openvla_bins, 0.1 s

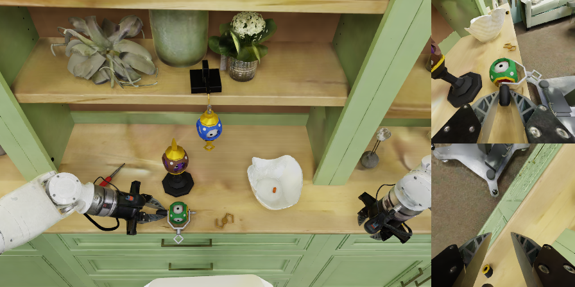R 424 232 925, -7 55 83, -57 -71 42, 38. L -161 202 976, 74 28 61, 1 90 -43, 17. Camera 909, 2 -65 -76

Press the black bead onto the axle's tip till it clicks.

135 126 129 129 127 121 114 128 128 128 128 128 128 10
